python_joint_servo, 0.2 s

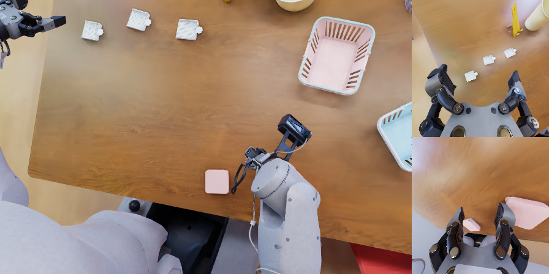R joints -92 -55 76 -109 -33 38 69, 287 -205 24, 12 33 -94, -32 -88 -35, 70. L joints 84 -85 -117 -117 60 -34 -70, 452 344 238, 77 -23 -59, -26 -97 3, 121. Camera 323 -276 854, -4 26 -97, 35 -90 -26
right.servo_j([-1.614, -0.960, 1.322, -1.899, -0.576, 0.672, 1.206])
right.gripper.move(0.070)
left.servo_j([1.461, -1.487, -2.049, -2.033, 1.055, -0.591, -1.219])
left.gripper.move(0.121)

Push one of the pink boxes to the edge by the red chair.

right.servo_j([-1.671, -0.935, 1.385, -1.909, -0.547, 0.659, 1.196])
right.gripper.move(0.069)
